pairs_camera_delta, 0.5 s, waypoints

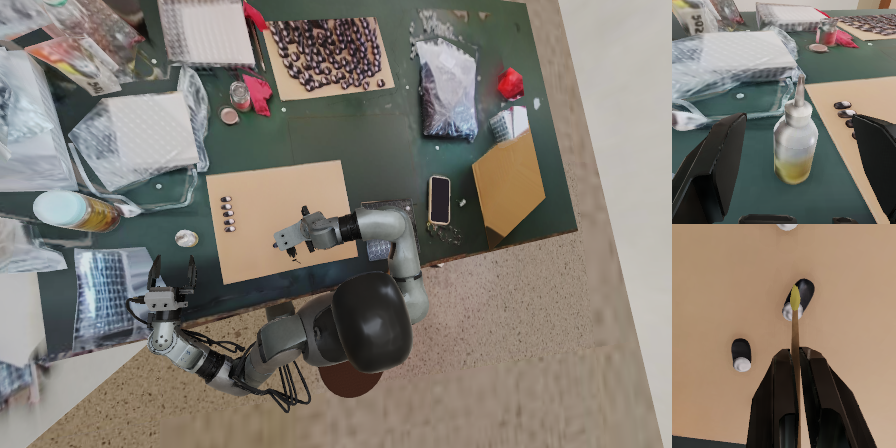R -92 21 802, -27 10 96, -38 -92 -1, 4. L -370 82 645, -1 -97 24, 96 6 26, 61. Camera 847, 28 -10 -95

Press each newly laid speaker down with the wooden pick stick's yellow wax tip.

R: position x=+10 y=-5 z=+10 rotation rx=+0.1 ry=-0.1 rz=-0.3 grip=-4 | L: position x=+0 y=+0 z=+0 grip=+1
